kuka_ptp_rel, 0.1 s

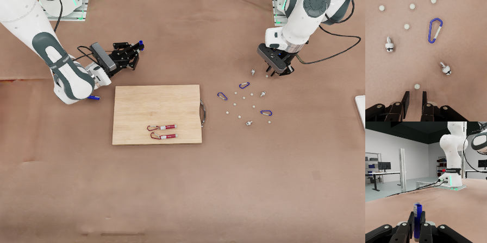R joints 11 41 9 -126 67 92 -164, 251 -147 87, -64 77 -1, 77 64 -4, 13. L joints -17 2 -10 -168 -14 173 37, 321 376 28, 6 -8 -99, -78 -62 0, 23. Camera 872 23 1030, -32 0 -95, -1 100 0

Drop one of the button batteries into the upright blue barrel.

R: PTP_REL {A1 -1.03, A2 0.03, A3 1.07, A4 -0.09, A5 -0.43, A6 0.58, A7 0.31}
R: GRIP(0.0)
L: GRIP(22.9)
